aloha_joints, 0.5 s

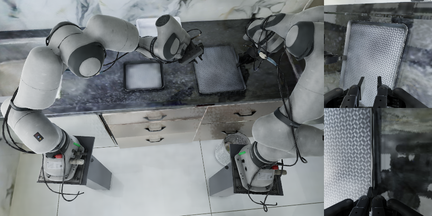R joints -12 35 6 -114 28 139 -39, 571 -453 15, -6 38 -92, 14 -91 -38, 4. L joints -40 41 -13 -93 -28 161 135, 487 -184 154, 9 -56 -83, -32 77 -55, 26. Camera -280 -11 1125, 44 1 -90, 5 -100 1
[-0.706, 0.708, -0.225, -1.626, -0.489, 2.801, 2.351, 0.29, -0.208, 0.603, 0.113, -1.996, 0.491, 2.423, -0.679, 0.05]

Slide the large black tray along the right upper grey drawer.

[-0.618, 0.824, -0.256, -1.449, -0.134, 2.586, 2.296, 0.30, -0.208, 0.602, 0.112, -1.996, 0.489, 2.420, -0.677, 0.00]
